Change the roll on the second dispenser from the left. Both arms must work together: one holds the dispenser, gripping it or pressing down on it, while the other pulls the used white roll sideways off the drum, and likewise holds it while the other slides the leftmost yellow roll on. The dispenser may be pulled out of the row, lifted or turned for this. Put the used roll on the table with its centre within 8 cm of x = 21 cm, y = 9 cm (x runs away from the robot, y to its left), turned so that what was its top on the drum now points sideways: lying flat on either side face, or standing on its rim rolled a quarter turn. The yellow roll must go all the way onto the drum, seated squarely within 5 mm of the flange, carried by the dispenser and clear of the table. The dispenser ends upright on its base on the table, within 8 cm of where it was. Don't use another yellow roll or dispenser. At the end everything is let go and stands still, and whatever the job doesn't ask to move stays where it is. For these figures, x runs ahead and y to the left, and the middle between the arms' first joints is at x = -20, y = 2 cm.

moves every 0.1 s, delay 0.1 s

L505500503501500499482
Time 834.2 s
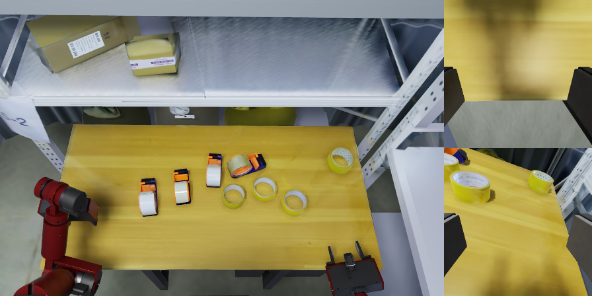C561 R605795323501540592595472511078e602757191 L388791344503600498600497500078e386769299

L509500506502500499482
L520501512505499498495
L529502517507499497500
L539502521508500495500
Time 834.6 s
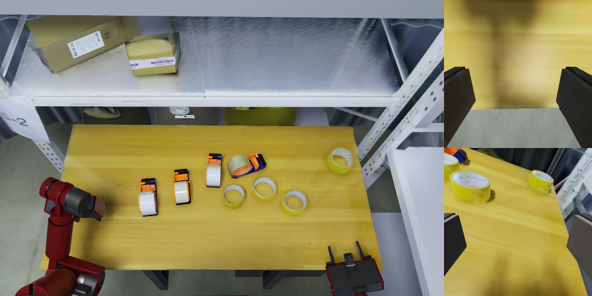C561 R605795323501540592595472511078e602757191 L395792348505600505600495501061e389770299

L546502526510499494500
L548503527511499494500
L549503527511500495500
L548503527511499495500
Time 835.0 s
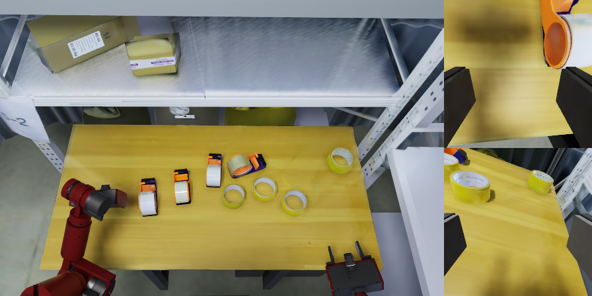C561 R605795323501540592595472511078e602757191 L414792361513597521599486501061e398771298

L548503526510499494500e526502493
L549503526510499494500e525502493
L550503526511499494500
L546504524509500495500
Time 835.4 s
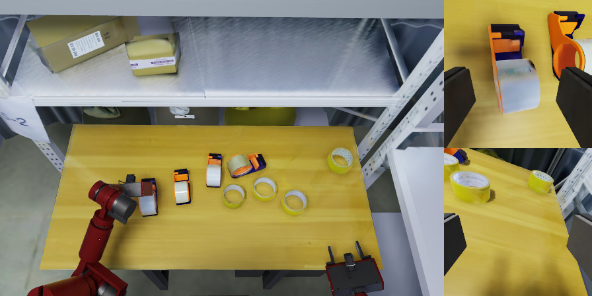C561 R605795323501540592595472511078e602757191 L436793374521590539597478500061e407772296

L544505523508500496500
L538506520505500498500
L533508515501500499500
L526506512
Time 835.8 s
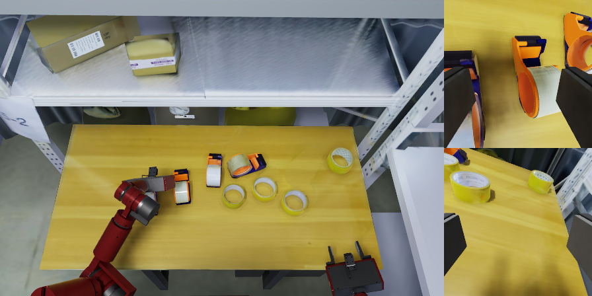C561 R605795323501540592595472511078e602757191 L454795383525584547596473497061e414770295

L521505509
L514503506
L508502504
L504501502
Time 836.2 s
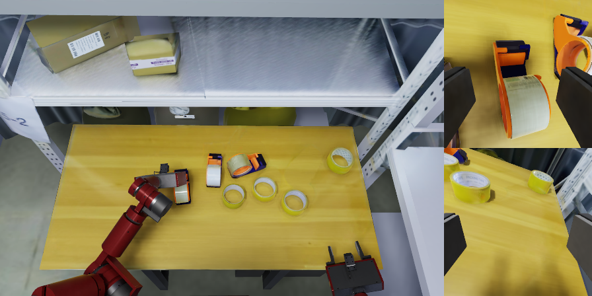C561 R605795323501540592595472511078e602757191 L461797387525584548596473497061e417767298

hold
hold
hold
L501504502500500500460
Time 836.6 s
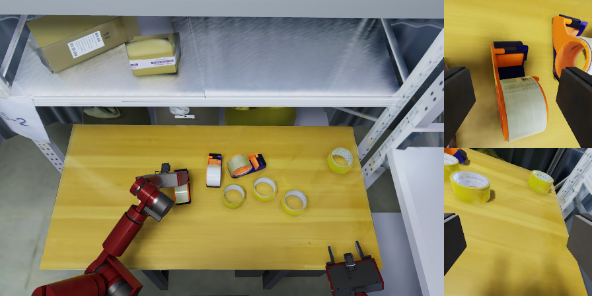C561 R605795323501540592595472511078e602757191 L462798387525584548596473497061e418767298

L503508504500500500460
L506516508500500500469
L508523512500501500486
L506522510500501500495
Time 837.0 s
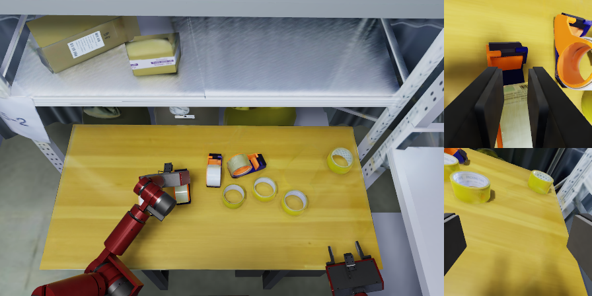C561 R605795323501540592595472511078e602757191 L464803390526584548596472497016e418766299

L504518508
L503513505
L502508503e495497505
L501503501e495498505
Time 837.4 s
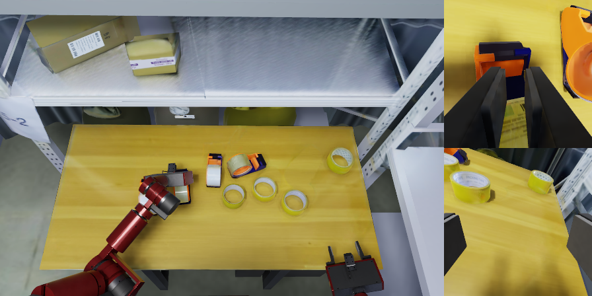C561 R605795323501540592595472511078e602757191 L466810393526584548596472496013e418765300

hold
hold
hold
R497500505 L500501494499499501500
R495499510499500501500 L501503488
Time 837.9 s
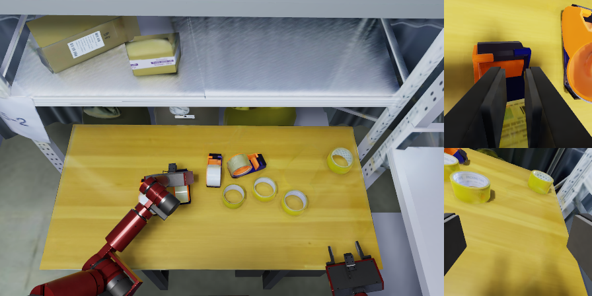C561 R605795324501540591595472511078e603758192 L466810393525584548596473497013e417765300

R489498521498500502500e530519524 L504503477497498503500
R483497531497500502500 L504504467494497505500
R478495541497499502500 L507503460494498505500
R474493548497500503500 L507503455493497507500
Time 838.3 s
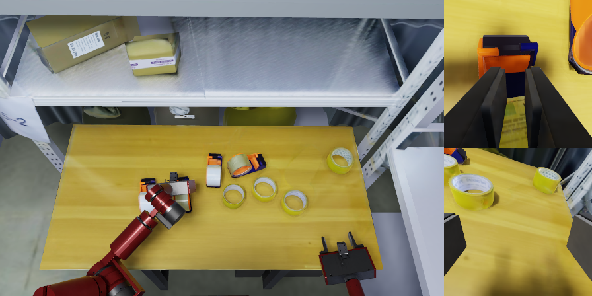C561 R599796333501546589597476511078e612767205 L467811382518588543598479502013e420768296

R473491551497500504500e515535578 L507504455493497506500e506507488
R473491551497500504500e511526581 L507503457494498505500e503506491
R471489549494501504500 L504503466495499506500
R466487547492502508500 L505502473496499504500
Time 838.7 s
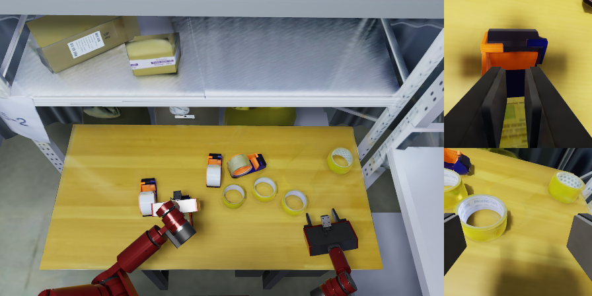C561 R588795353500554584598483511078e615780237 L469813363507593535599489508013e423771290

R458482540488502512500e472503587 L503502482497499502500
R454480531482503514500e467492590 L502502489498499501500
R456475520481504516500 L501500495e496500504
R456474508480504518500 Le494500506
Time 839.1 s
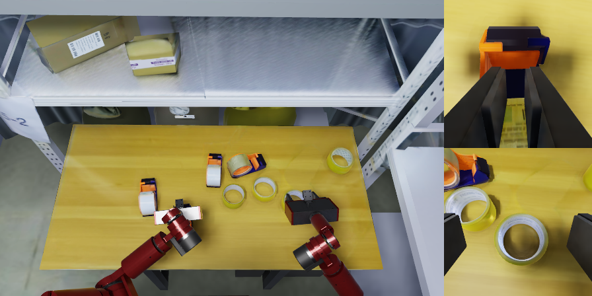C561 R571791366492573567600504508078e602781272 L470813356504595531599493510013e425771288

R457476500479504518500
R458476496479504517500
R458477495479504517500
R459478494478504518500
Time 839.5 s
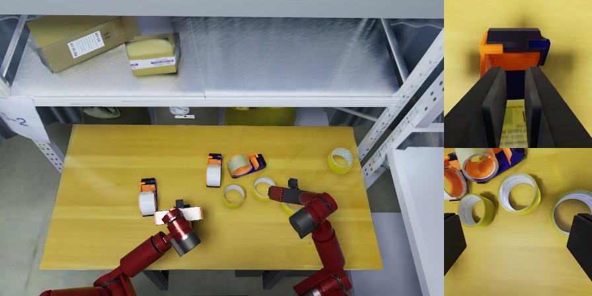C561 R553783365474588540595531494078e585771294 L470813356504595531599493510013e424771289

R462479494479504517500
R465480494481504515500
R470483495483503513500
R475486496486502511500
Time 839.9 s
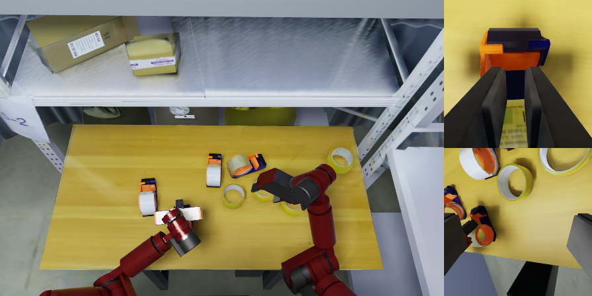C561 R537775361454588513584548475078e575760304 L470813356504595531599493510013e424771289

R481489496489502508500
R484492497491502506500
R489494498494501505500e505496505
R494496499497500503500e509499504
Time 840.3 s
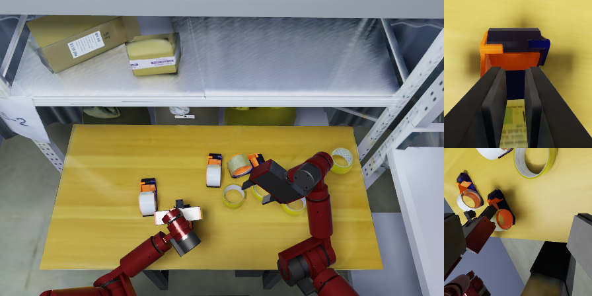C561 R529771360444583501577553464078e572755308 L470813356504595531599493510013e424771289

Le496500504
Le496500504
hold
hold
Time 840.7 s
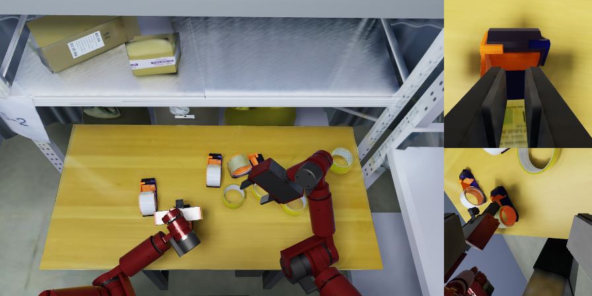C561 R528770359443582499576553463078e574754308 L470813356504595531599493510013e423771290

hold
hold
hold
hold
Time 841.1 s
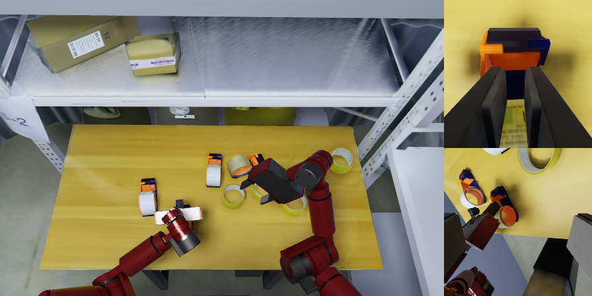C561 R528770359443582499576553463078e574754309 L470813356504595531599493510013e423771290

hold
L500495501
L500491503498500501500
L500484507495500501500
L500478510493500500500
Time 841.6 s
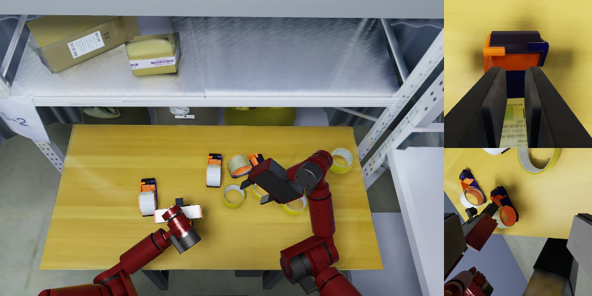C561 R528770359443582499576553463078e574754309 L470812357503596529599494510013e424770291

L500487511491500500540
L501497510490500501540e501473527
L500500509489500501540e499471528
L497501511490499502525
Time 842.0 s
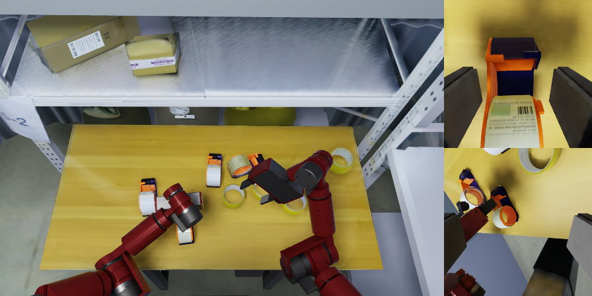C561 R528770359443582499576553463078e574754309 L470807360502599513599496511059e427758302

L499508509491499501509
L500515507492500501500
L499519504496500501500
L499521502e495496506
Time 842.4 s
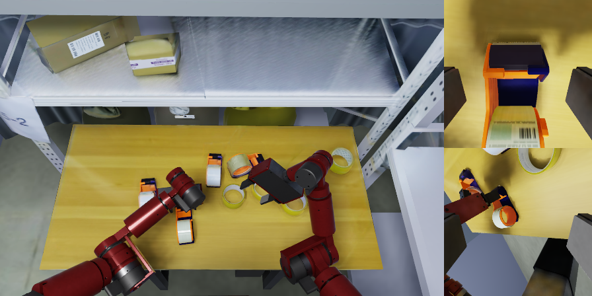C561 R528770359443582499576553463078e574754309 L470812363501600500599499512075e429748309

L499523500e494499505
L497521501
L499514499
L500508499
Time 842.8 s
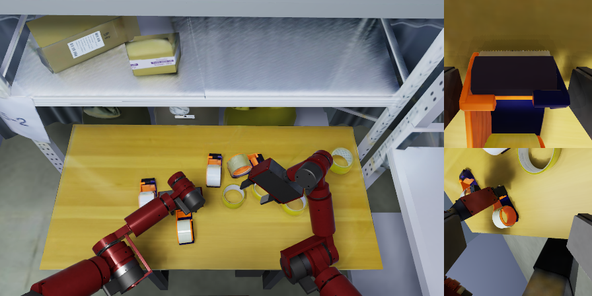C561 R528770359443582499576553463078e574754309 L470822364500600500599500512075e427747311

L500504500
hold
hold
hold
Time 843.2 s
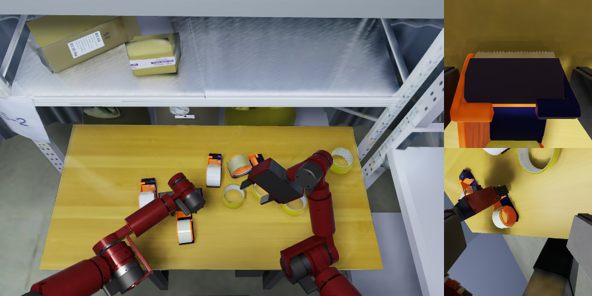C561 R528770359443582499576553463078e574754309 L469823364500600500599500512075e428747311

L500500500500500500470
L500500500500500500470
L500500500500500500487
L500500500500500500489
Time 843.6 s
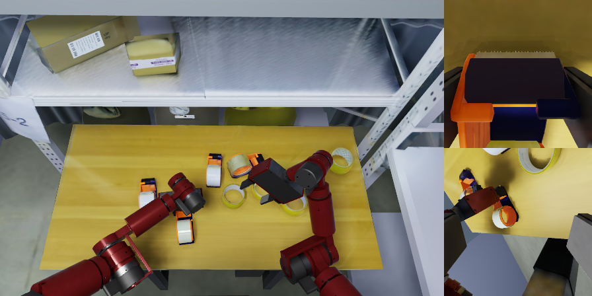C561 R528770359443582499576553463078e574754309 L469823364500600500599500512058e427747311

L500500500500500500489
L500500500500500500489
L501494501
L501488502501500498490
L503475506503500496490e488508501
L503466507503499495490
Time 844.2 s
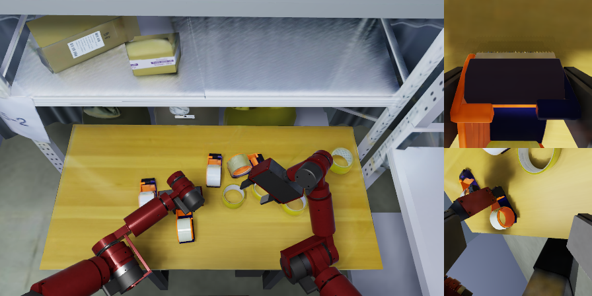C561 R528770359443582499576553463078e574754309 L470819364502600501599497512058e426748311

L505454513506499492490
Re508501502 L508447516507499488490
R495499500500500501500e507501502 L511452523510499483490
R491499501500501501500 L514457531514498478490
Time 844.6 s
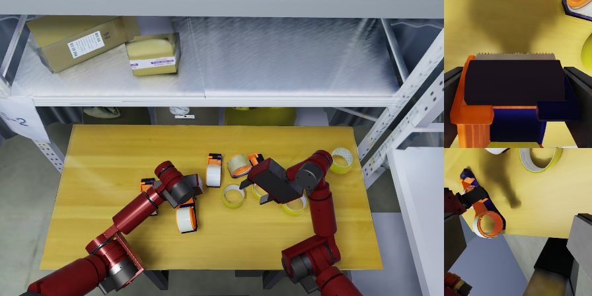C561 R527770360442582499576554463078e575754309 L473798371518598511597481512058e421750312

R475495502499500504500 L514470531514498477490
R463492503500499506500 L513480531513498478490
R454490503500500508500 L511485526511498481490
R448489503499500509500 L509487522510498483490
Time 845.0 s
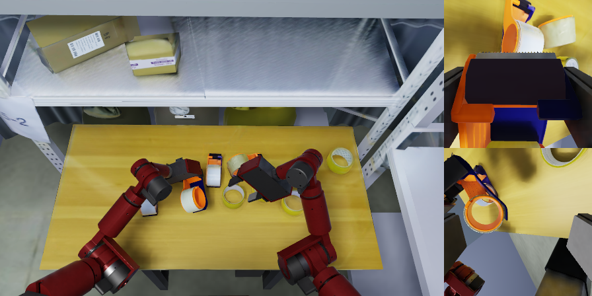C561 R515767361437577500572559463078e571752309 L480785385549581531584447506058e415756309

R453495502500499507500e494493501 L507491517508498487490
R460500501500499505500e498495501 L506494513506499490490
R474510499 L504495508504500493490
R480514497 L501498505502499496490
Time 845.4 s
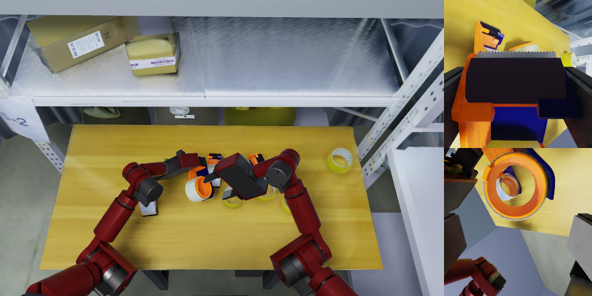C561 R497766363430571499566565463078e567750308 L484780392563566541572431500058e413760306

R486511497 L501500502
R492506497
R496503499e508502502 Le497499503
Re509501503 Le497498503
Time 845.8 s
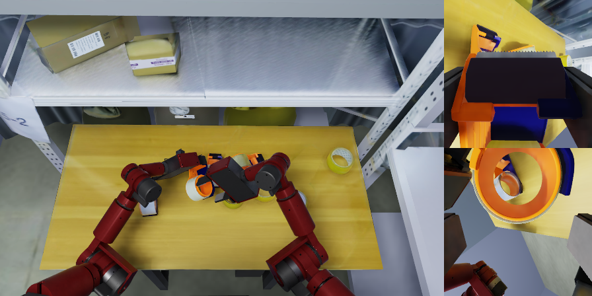C561 R491770362429571499566565463078e565750307 L484780393564564542571429500058e412761306

R502501500
hold
hold
hold
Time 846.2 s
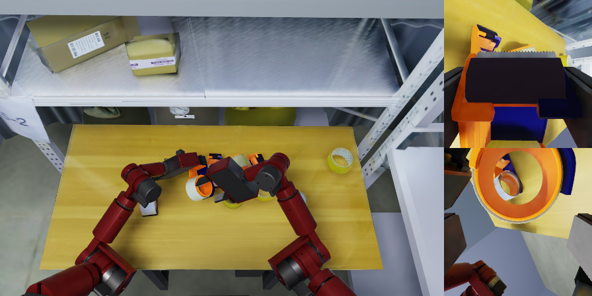C561 R492770362430571499566565463078e566750308 L484780393564564543571429500058e412761306

hold
hold
hold
R496505500
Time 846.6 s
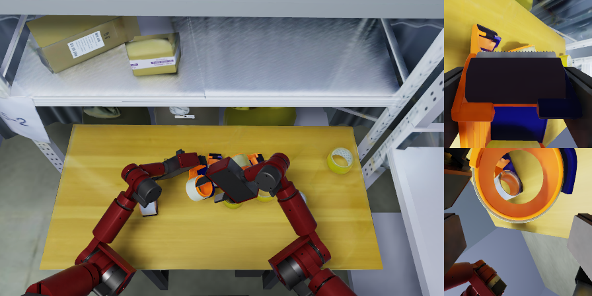C561 R492770362430571499566565463078e566750308 L484780393564564542571429500058e412761306

R492509500
R487516499
R482521499
R484518501e499495502
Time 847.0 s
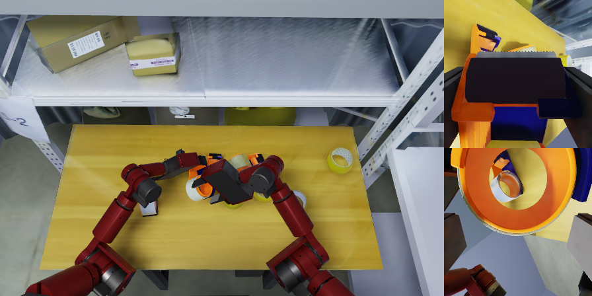C561 R487775362429571499566565463078e565750307 L484780393564564542571429500058e412761306

R488514504e502493505
R496511507
R498506505
R499502503
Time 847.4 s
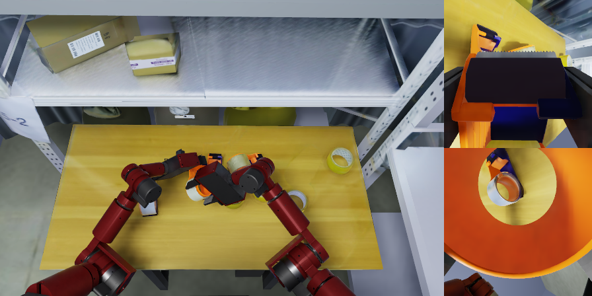C561 R483781364429571499566565463078e565749308 L484780393564564543571429500058e412761306

hold
hold
hold
R501500500500500499494
R501500500500500499494
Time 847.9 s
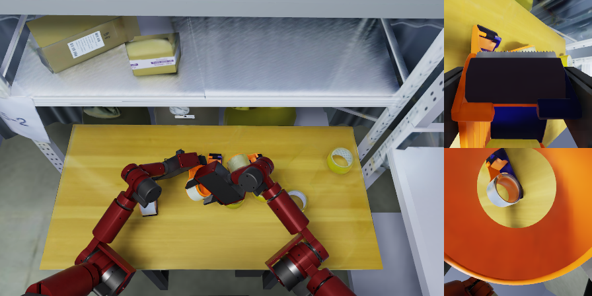C561 R482781364430571499566565463078e565748308 L484780393564564543571429500058e412761306

R500500500500500500488
R500500500500500500494
R500500500500500500488
R500500500500500500494
